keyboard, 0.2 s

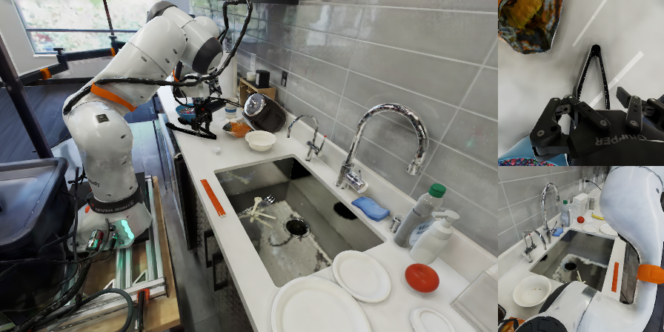R -214 594 1153, 0 100 -2, -48 -2 -88, 77. Camera 787, 3 57 82, 100 -5 0

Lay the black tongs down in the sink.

> f1 x42
